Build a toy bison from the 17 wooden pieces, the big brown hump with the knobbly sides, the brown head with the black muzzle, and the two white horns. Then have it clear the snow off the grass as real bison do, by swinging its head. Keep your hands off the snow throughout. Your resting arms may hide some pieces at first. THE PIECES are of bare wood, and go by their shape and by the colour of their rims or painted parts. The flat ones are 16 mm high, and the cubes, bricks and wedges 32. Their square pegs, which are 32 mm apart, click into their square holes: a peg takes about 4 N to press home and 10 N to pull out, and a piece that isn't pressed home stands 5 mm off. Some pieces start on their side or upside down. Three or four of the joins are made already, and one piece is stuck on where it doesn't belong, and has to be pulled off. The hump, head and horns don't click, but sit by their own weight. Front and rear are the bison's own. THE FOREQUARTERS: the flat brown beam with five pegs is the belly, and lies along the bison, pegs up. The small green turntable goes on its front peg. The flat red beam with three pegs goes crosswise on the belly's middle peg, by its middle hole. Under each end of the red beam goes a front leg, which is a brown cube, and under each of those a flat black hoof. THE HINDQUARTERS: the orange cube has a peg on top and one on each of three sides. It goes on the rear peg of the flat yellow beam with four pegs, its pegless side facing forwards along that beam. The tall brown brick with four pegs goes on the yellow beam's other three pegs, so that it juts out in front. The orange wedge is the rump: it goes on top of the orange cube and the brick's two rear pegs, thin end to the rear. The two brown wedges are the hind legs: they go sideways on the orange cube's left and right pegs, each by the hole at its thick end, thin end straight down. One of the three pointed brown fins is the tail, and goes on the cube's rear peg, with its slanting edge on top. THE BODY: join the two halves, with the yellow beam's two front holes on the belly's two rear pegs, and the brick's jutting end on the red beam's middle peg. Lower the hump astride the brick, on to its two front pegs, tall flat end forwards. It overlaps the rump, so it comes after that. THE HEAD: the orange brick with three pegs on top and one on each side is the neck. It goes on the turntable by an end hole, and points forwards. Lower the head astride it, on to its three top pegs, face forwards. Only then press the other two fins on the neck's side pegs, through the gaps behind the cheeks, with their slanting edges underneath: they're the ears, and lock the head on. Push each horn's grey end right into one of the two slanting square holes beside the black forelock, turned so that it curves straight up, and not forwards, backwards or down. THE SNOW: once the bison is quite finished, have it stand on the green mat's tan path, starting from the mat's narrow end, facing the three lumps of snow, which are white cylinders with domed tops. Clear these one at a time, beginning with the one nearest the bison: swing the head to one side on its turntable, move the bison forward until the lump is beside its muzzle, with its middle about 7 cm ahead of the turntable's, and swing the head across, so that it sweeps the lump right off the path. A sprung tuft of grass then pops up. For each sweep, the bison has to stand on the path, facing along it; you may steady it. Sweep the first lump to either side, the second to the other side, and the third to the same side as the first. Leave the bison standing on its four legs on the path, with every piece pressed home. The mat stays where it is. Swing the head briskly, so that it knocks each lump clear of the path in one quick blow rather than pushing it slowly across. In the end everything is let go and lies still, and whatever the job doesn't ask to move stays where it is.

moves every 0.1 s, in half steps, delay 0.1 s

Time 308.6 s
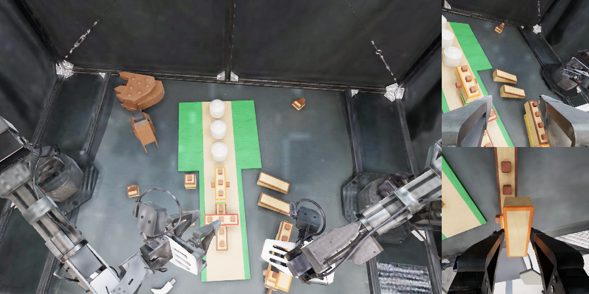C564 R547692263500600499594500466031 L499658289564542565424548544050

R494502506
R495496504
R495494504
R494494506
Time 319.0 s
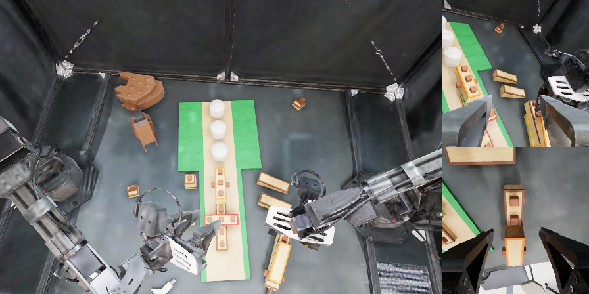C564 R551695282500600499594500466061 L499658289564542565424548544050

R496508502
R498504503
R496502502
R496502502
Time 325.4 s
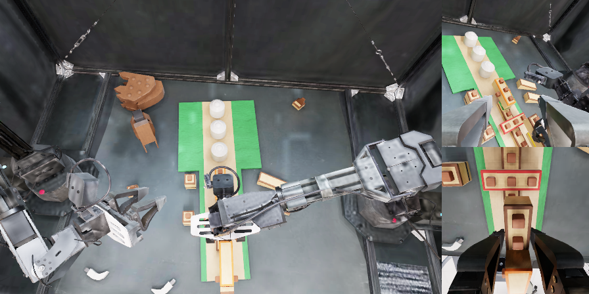C564 R510691281501600499600499503031 L471650299564542565424548544050

R495504508
R494502506
R495496504
R496494502
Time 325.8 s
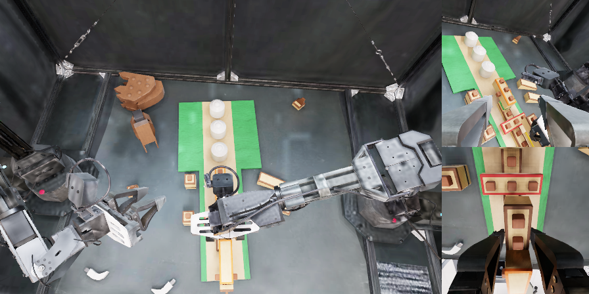C564 R510693282501600499600499503031 L471650299564542565424548544050

R496492502
R494492501
R494492501
R494490501
R494492501
R494492501
R494492501
R494492501
R494492501
R494492501
R494492501
R494492501
R494492501
R494492501
R494492501
R494492501
R496492500
R497492498
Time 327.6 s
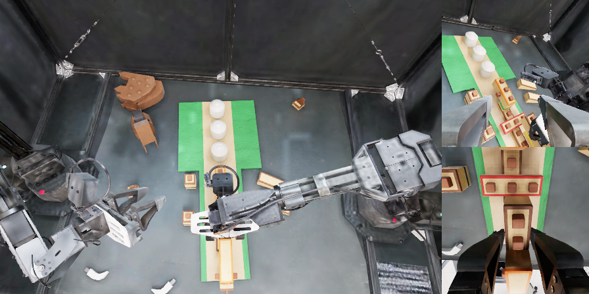C564 R510694283501600499600499503031 L471650299564542565424548544050

R497494498
R495500504
R493506507
R492510509
R495514508
R497516508
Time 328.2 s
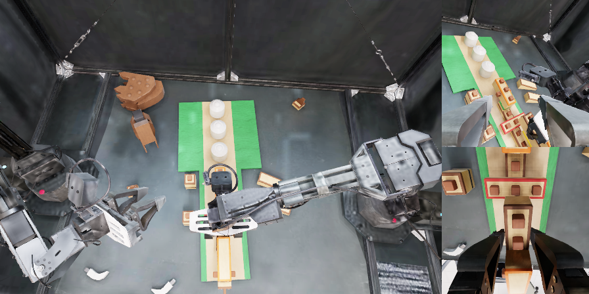C564 R509694284499600499600501503031 L471650299564542565424548544050

R499518506
R500518507
R502514504
R503508502
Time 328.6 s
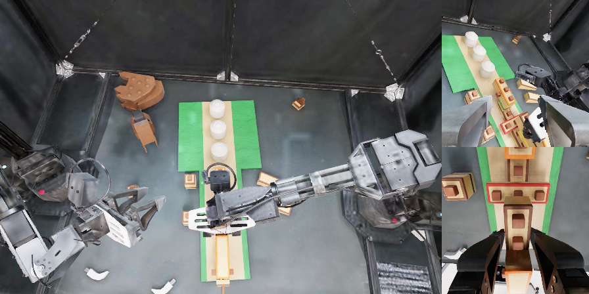C564 R508696285499600499600501503031 L471650299564542565424548544050

R503506499
R503506499
R503504499
R503504499
R503504499
R503504499
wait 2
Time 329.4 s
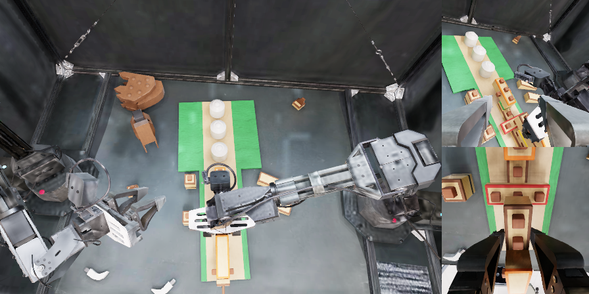C564 R508697286500600499600500503031 L471650299564542565424548544050

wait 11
R502506504
R500510507
R500514507
R500510507
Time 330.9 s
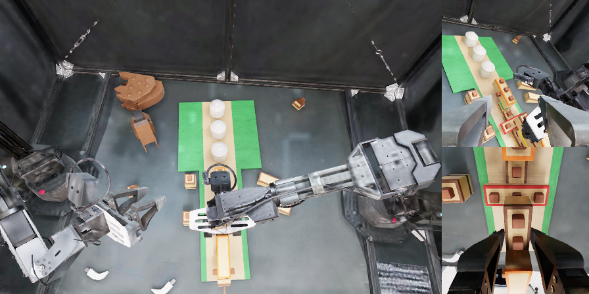C564 R509698286500600499600500503031 L471650299564542565424548544050

R500506504
R500502504
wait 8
R500500504
R501502510
R500502512
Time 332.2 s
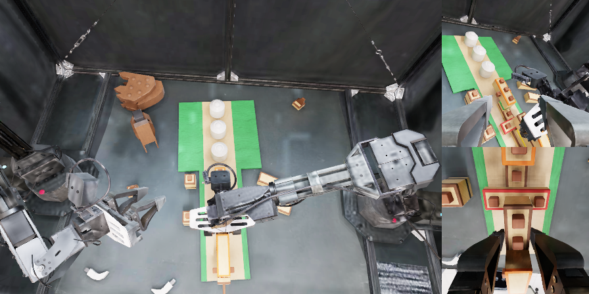C564 R509699287500600499600500503031 L471650299564542565424548544050

R500502507
R501500503
R502504501
R500510500
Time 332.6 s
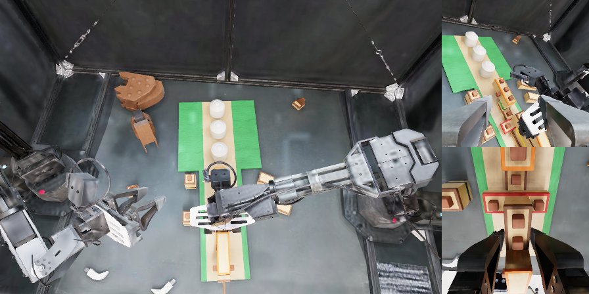C564 R509700288500600499600500503031 L471650299564542565424548544050

R499508502
R501506503
hold
hold
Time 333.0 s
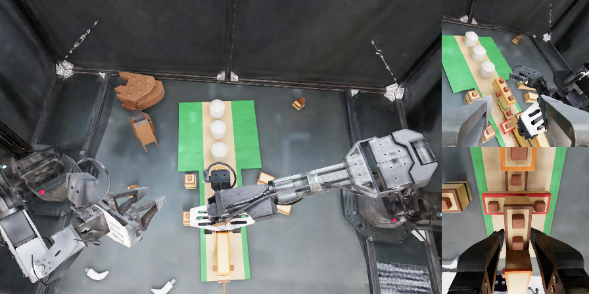C564 R509701288500600498600500503031 L471650299564542565424548544050

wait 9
R504512500499500497490
R511526502501500494490
R516534501503500492490
R518542502501500491490
R520542503502500489490
R518536502502500489490
R516530501501500491490
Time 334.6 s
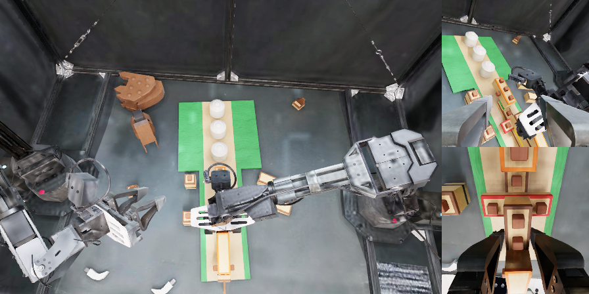C564 R509702288500600498600500503031 L471650299564542565424548544050

R516532501501500491490
R516530501501500491490
R512518500500500496490
R504504500501500498490
R501500498
R500496500500500500490
R500498500
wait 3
R501500498500500500517 L507504497495512490500
R501500498500500500517 L511510497489522479500
R501468498500500500515 L515512495485530474500
R502440497 L516512493484534473500
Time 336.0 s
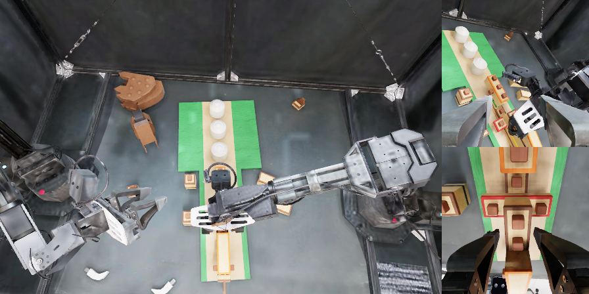C564 R509702288500600499600500503046 L472651299572539558431556547050

R496442495 L510508495489522484500
R490426494499498506500 L513510494488522485500
R491412492499498506500 L518514494482526484500
R493426493499498506500 L514512497487520487500
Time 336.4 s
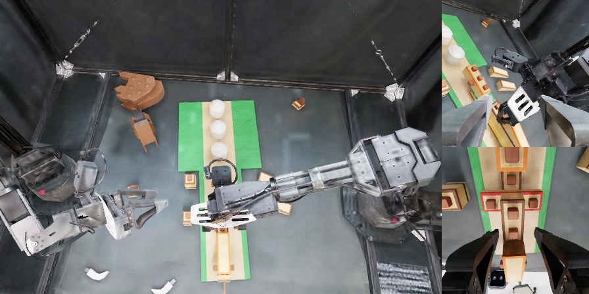C564 R510695289503600499600497503047 L475653297584535541447568550050

R494436494505492510500 L518512502486518489500
R495440492513486513500 L523516500480522487500
R500442486522478518500 L529522502471524489506
R505448477528472520500 L532526501469526493506
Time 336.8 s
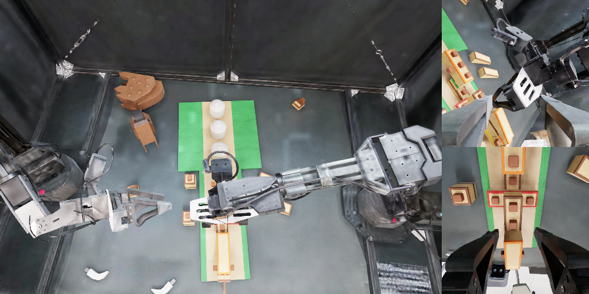C564 R510687290500600505600500506047 L478656296592532524460579546051

R515460469531468519500 L534528498467526496505
R523472467532468517500 L534530498467524500500
R527478468532470517500 L537534497467522508500
R531480465531470519500 L537534497467522512500
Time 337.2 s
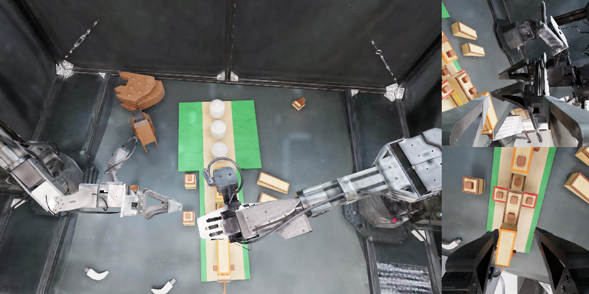C564 R513682287488597522597506524047 L485661294594533502468589532057

R534482465531470519500 L537536497468520518500
R538484462531470519500 L539538498470518521500
R539488461532470517500 L540538497471516527505
R539490461532472517500 L543532496472514530505
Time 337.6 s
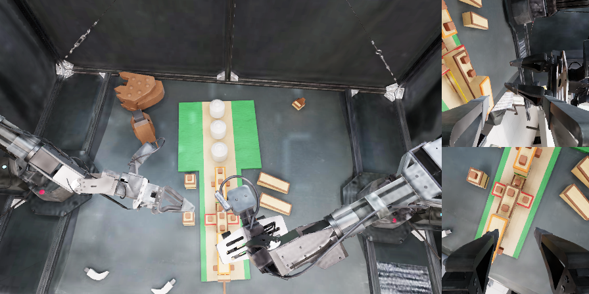C564 R518680283476591535591508540047 L489666293590540485463591518057

R539492461532470517500 L543530496473512532500
R539492461531470519500 L540530497473510535500
R538494462532470517500 L539528498477508540500
R535492463532470517500 L538528500486510541500
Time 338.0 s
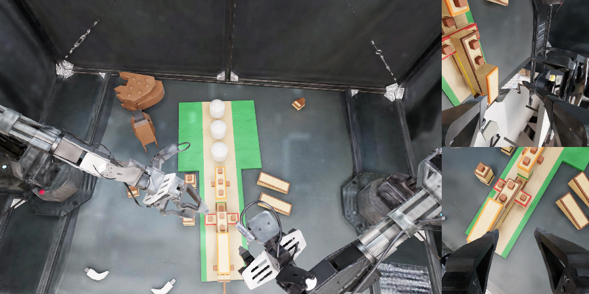C564 R525680278461579547583507556047 L495673291579552469446584504061

R531492465532470517500 L535528501493510541500
R529488469532470517500 L534526502493508541500
R518490478520480513500 L534524502497504543500
R510492487509490508500 L531524503499504544500
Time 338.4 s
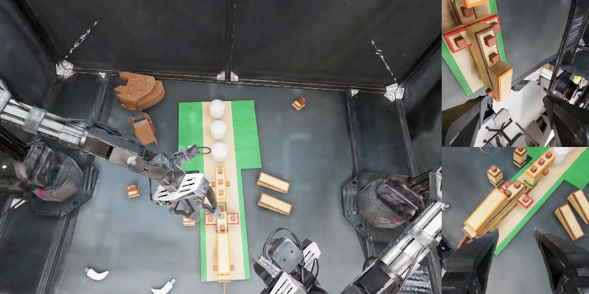C564 R530679273444564553570501572047 L499679290558571460423564502061

R503494495 L530520505504502543500
R502496497 L527522505506498544500
R502496497 L526518504511496542500
R502496497 L521518504515494540500
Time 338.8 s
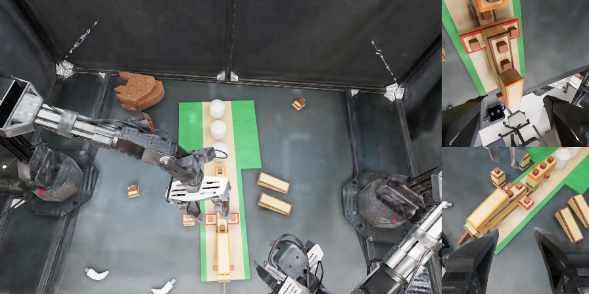C564 R531679272442562553568501574047 L502684290536585462409540504061

R502496497 L518516502522492537500
R502496497 L515514495523492535500
R502496497 L513512491525492532500
R502496497 L509510494528488531500
